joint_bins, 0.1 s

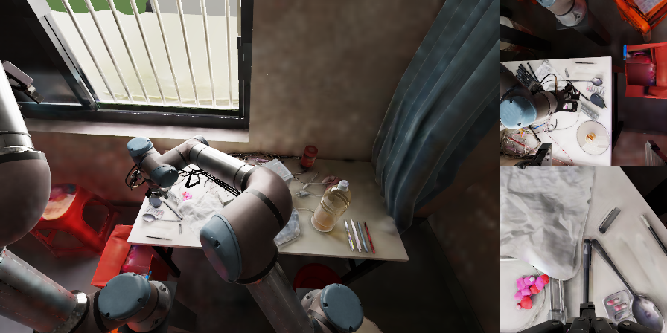R joints 138 -50 70 -108 -90 -3, 392 336 114, 0 0 -100, -78 62 0, 0. L joints 120 -78 41 -46 -108 32, 383 580 568, 5 -34 -94, 1 94 -34, 88. Camera -103 -30 938, 64 0 -77, 4 -100 3

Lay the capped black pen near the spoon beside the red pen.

128 129 129 125 128 128 49 128 128 128 128 128 128 255
